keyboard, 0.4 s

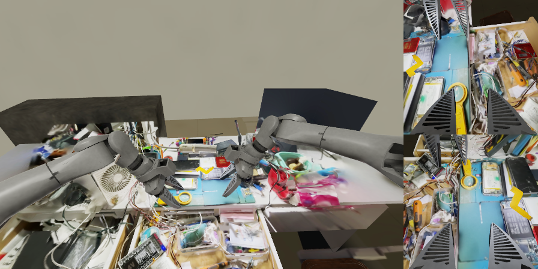R 94 585 483, -48 88 -1, -2 0 100, 82. L -98 577 421, 50 86 9, 0 11 -99, 70. Base. Camera 666, 0 54 84, 100 1 0

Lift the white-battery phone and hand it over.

L> d2 f32 w42 k4 q1 l1 x1
